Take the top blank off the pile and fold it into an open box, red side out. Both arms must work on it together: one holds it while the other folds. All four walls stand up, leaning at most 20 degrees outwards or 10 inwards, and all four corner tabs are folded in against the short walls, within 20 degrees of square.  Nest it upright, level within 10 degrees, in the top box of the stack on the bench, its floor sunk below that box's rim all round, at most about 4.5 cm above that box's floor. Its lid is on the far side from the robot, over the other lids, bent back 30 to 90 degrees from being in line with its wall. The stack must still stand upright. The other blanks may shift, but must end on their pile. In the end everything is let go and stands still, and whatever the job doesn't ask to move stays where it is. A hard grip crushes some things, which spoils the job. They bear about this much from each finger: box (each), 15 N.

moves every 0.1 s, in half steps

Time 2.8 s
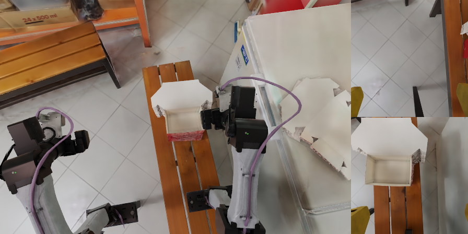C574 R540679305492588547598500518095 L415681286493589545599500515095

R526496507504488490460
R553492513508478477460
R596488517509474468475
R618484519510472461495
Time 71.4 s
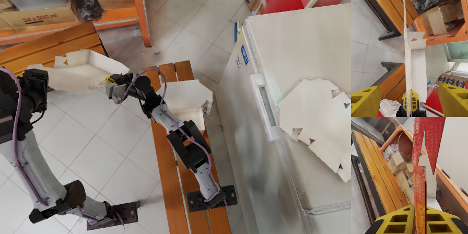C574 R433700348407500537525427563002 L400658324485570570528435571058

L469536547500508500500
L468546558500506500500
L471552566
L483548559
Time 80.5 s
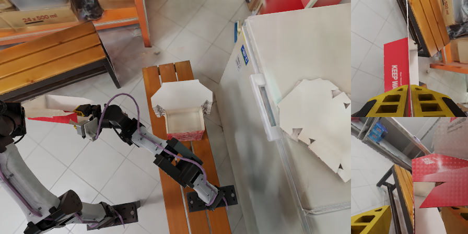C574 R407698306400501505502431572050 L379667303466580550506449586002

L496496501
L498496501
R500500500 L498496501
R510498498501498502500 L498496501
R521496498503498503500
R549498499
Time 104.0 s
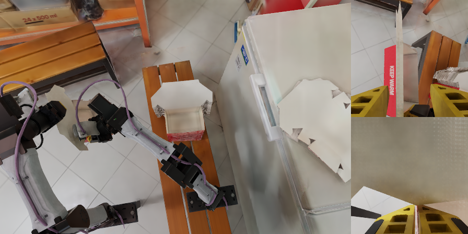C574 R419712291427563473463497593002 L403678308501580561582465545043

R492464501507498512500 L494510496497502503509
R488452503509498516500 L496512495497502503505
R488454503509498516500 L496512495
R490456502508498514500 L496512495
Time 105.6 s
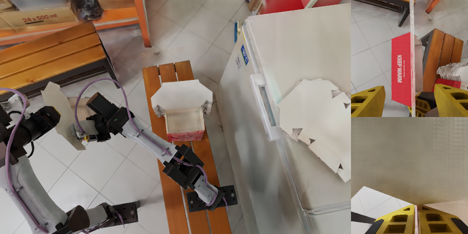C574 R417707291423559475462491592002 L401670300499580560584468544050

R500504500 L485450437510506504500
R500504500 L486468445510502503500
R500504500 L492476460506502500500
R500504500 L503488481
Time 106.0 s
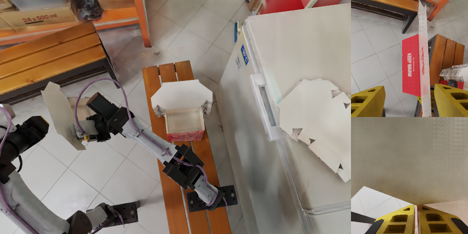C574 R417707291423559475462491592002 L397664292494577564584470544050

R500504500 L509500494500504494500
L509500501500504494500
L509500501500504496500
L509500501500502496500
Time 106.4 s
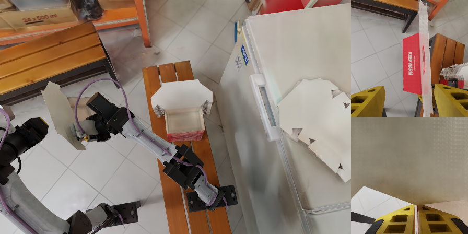C574 R417707291423559475462491592002 L397664291495577564585470544050

L510500503500502494500
L507500501
L505498502
hold
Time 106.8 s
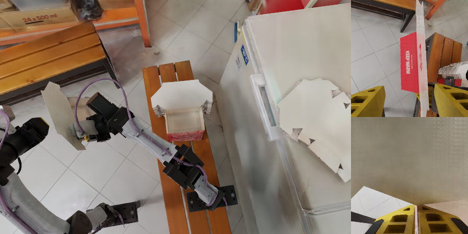C574 R417707291423559475462491592002 L398663291496577564585468543050

L500504504
L497506503
L496504501
hold
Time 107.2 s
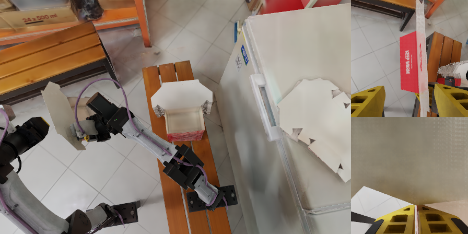C574 R417707291423559475462491592002 L398664291497577563584468543050

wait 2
R507508506495506493500
R513512510493512488500
R526514522487526477500 L503502507502502499500
R539516534481540469500 L505504513504504499500
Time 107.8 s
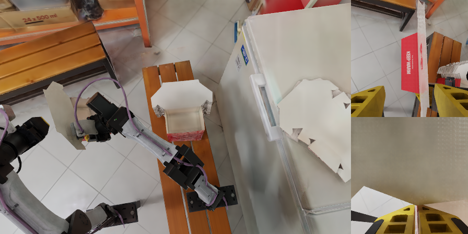C574 R418707291425561476467497594002 L398664291497577564584467543050

R557504550479556463500 L511514521502508495500
R571492558477566460500 L516524530501512493500
R585476565478574461500 L521534537501516491500
R594460568481578464500 L522538539498516490500
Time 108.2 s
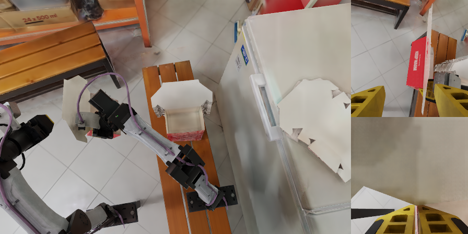C574 R424709296431571485490511599002 L401666294503577564585465539050

R602460565485578467500 L523540540498516490500
R603464562485578469500 L525538541500516489500
R606476559485578467500 L528540538500516489500
R609488557485580467500 L528540538499516487500
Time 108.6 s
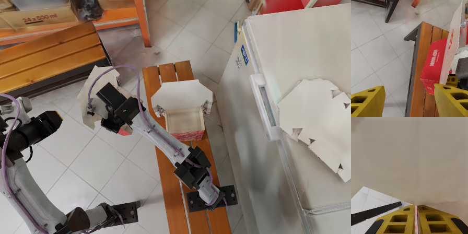C574 R436705304441580500526520594002 L405672299512578561585460533050

R614492553487580467500 L530542537499516487500
R618492547488580466500 L532542537499516487500
R619492544491580467500 L536546535497518488500
R623496543491580467500 L538544534497518488500
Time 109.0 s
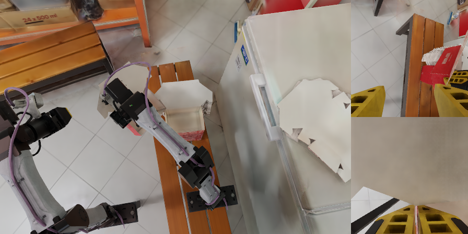C574 R451707312459590511565520573002 L410679304523578558585455527050

R630504538492580464500 L541546531497518486500
R633510537491580463500 L542550530497518486500
R635510530493578462500 L545550527497518486500
R637510524495578461500 L547550526498518486500
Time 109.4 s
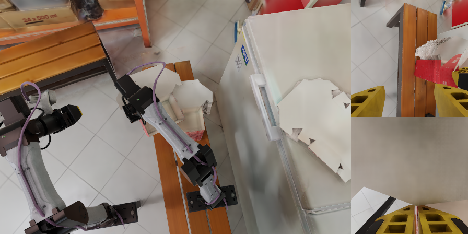C574 R465710316476596515587514548002 L416685308532578554584450522050

R633510520497572460500 L548550524498518486500
R632510516499568460500 L549550521496518484500
R611516513499550466500 L554552521496518484500
R591522513497534471500 L558556520495520483500
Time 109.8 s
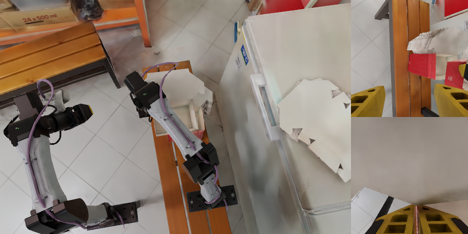C574 R479711319495598517598502518002 L423692311542577548582445516050

R574532511495518476500 L564560515494520481500
R562536509493510477500 L567562512494520481500
R556546510489506479500 L569562506494520479500
R554550511488504477500 L571560504492520480500
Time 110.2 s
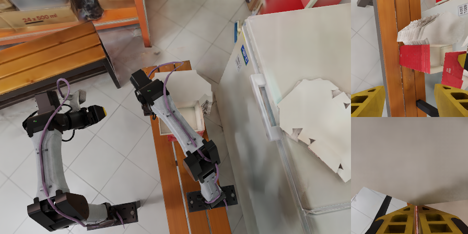C574 R485715321501599514599498511002 L435703312555574539577437510050

R552554511488502477500 L569560500492520480500
R552554511489500479500 L569560496490520480500
R548550511493500481500 L563554490491518482500
R541546511495500483500 L555548486491516484500
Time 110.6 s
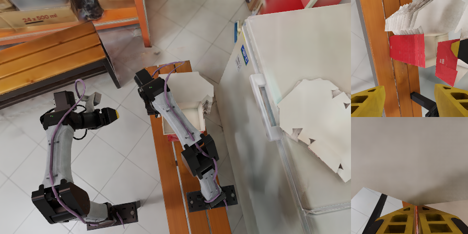C574 R488721322505599509599494510002 L445711312564571529573432506050

R537544511498500486500 L548542485492514486500
R534542510498500486500 L545538484492512486500
R535542507498500486500 L543536483493512488500
R536538505498500486500 L540536482491510489500
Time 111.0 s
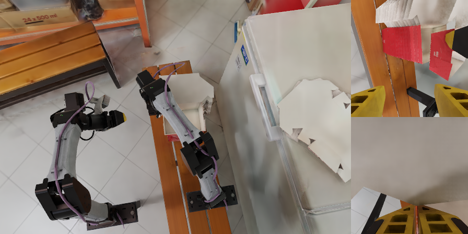C574 R489725323505600508599494510002 L451716310569569523570428505050

R536532503498500486500 L528528484493508492500
R535524501498500486500 L518522486493506494500
R533516502498500486500 L511514489494504496500
R535514501498500486500 L508512488496502495500
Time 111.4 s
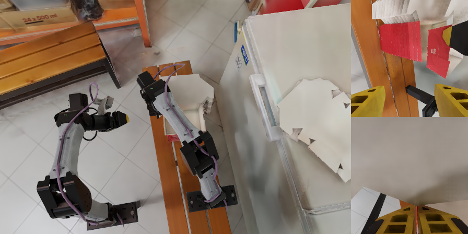C574 R489727323505600508599494510002 L453718310570568521569428504050

R534514499498500486500 L508512488496502495500
R534514499498500486500 L508512488496502495500
R530512499497500488500 L508510488496502495500
R520506501499500492500 L507506491
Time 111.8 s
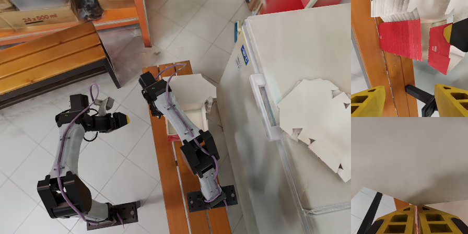C574 R493729324510599508599490510002 L453719309571567520568427505050

R510504498 L506504493
R505504496 L503502497
R502502495
R500502496
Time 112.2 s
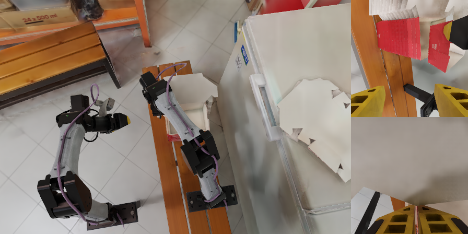C574 R494729324511599509599488510002 L454719309572567520567426505050

hold
hold
hold
hold
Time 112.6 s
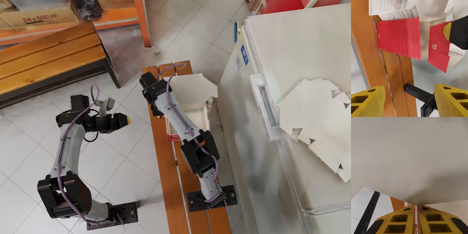C574 R494729324512599508599488510002 L454719308572567520567426505050

hold
hold
R493498499493498505500
R488498496488498507500
R478494509486498514500
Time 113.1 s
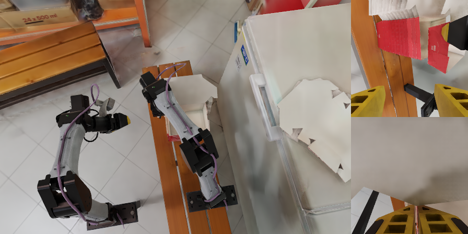C574 R493730323511599504599488511002 L454719308572567520567426505050

R471486520489500520500
R474484526494500522500
R479486523496500521500
R489490515497500514500
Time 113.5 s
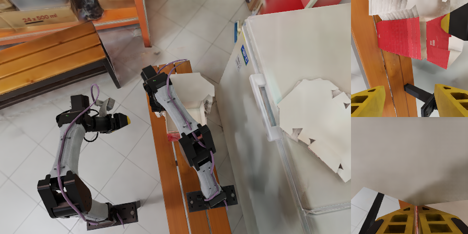C574 R491730327505600501599495511002 L454719308572567520567426505050

R491490510498500512500
R492490507499500509500
R491488506501500508500
R491488506502500506500
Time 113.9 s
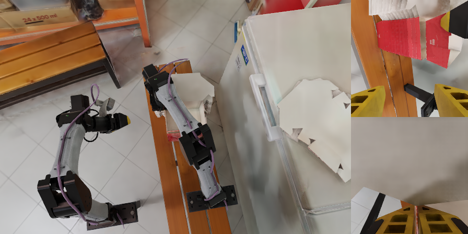C574 R491730327503600499599497510002 L454719308572567520567426505050

R491490506502500506500
R491490506502500506500
R491490506
R495492504
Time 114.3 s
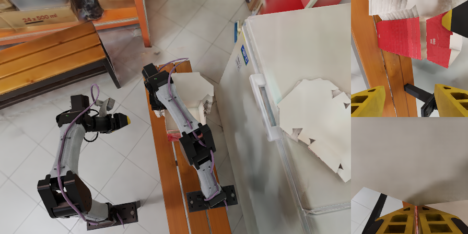C574 R490729328501600500599499510002 L454719308572567520567426505050

R499496503
hold
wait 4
R497506503501500504500
R495510509503498507500
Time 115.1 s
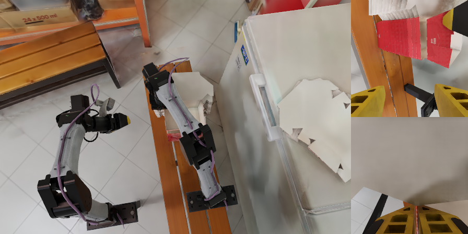C574 R490729328500600500599500510002 L454719308572567520567426505050

R495518509502498510500
R499524507502498510500
R503522501500500506500
R504518500
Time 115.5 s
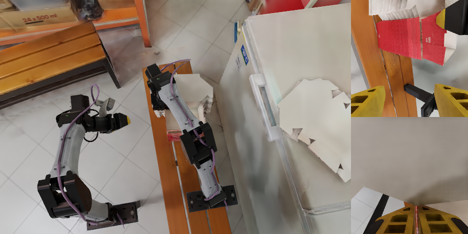C574 R491733329497600498599503510002 L454719308572567520567426505050

R504508500
R506504500504500500500
R508504499
R509508501504500494500
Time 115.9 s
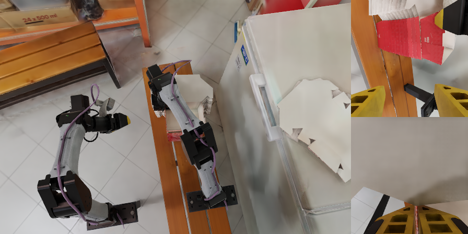C574 R491734329496600499599504510002 L454719308572567520567426505050

R508512499503500492500
R508518499503500490500
R507522497504502488500
R507526497503502486500
R510530498503502481500
R512536497503502480500
R512540497503502480500
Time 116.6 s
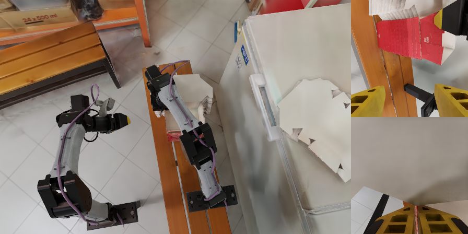C574 R491734329498600500599502510002 L454719308572567520567426505050

R513544499502502478500
R513548499500502478500
R513552499500502478500
R512552497498502479500
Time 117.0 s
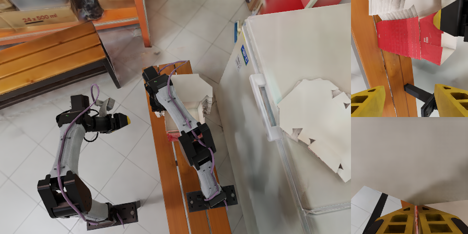C574 R490734329502600502599498511002 L454719308572567520567426505050

R512554497497502482500
R514552498497502482500
R516552498495502483500
R516552496495502483500
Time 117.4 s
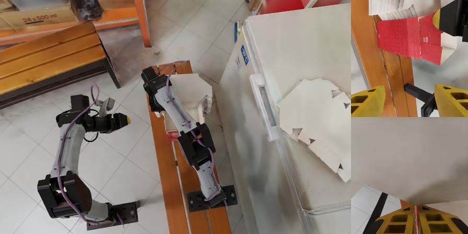C574 R490734329502600503599497511002 L454719308572567520567426505050

R516552496495502483500
R516552496495502483500
R516552496493502483500
R516552496494502485500
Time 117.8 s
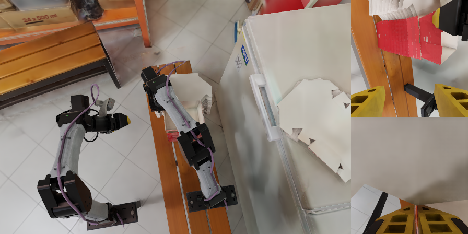C574 R489734329503600504599497511002 L454719308572567520567426505050

R517552493494502485500
R514544492495502487500
R513536490495502487500
R513532490496502489500
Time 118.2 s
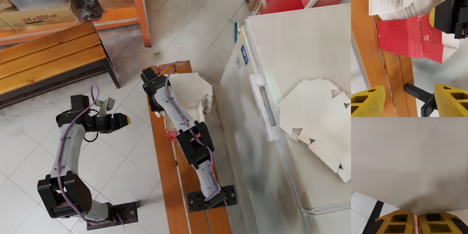C574 R490737330505600504599495510002 L454719308572567520567426505050

R513532490494502490500
R513532488494500490500
R513532488494500490500
R513532488494500490500
R513532488494500490500
R514532488494502490500
R513532488494502490500
R513532488494500490500
R513532488494500490500
R513526488494500491500
R511520489495500493500
R509514490496500495500
R506510489497500497500
R503504490497498499500
R501498491500498500500
R503498490500498504500
R503498490501498508500
R503496490501498513500
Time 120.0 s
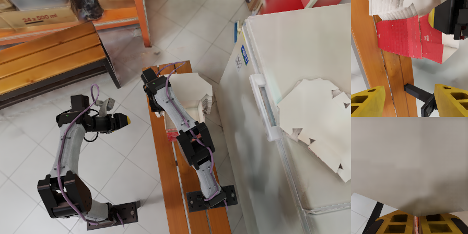C574 R490737330504600505599496511002 L454719308572567520567426505050

R501494491502498514500
R501494493500498515500
R501492493502500516500
R499492492501498513500
